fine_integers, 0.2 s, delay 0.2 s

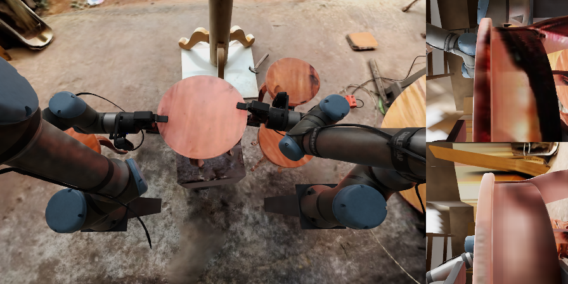R 324 -78 790, 23 97 -1, 1 -1 -100, 87. L 278 148 785, -4 -100 -1, 1 1 -100, 87. Camera 16 6 1428, 29 -1 -96, -1 -100 0
32387,-7753,78955,-15737,1737,-1842,8723,27774,14765,78466,-561,-22192,21892,8738

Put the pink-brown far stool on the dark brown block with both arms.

32212,-7883,78424,-15769,1757,-1819,8760,27919,14798,78246,-590,-22206,21872,8760
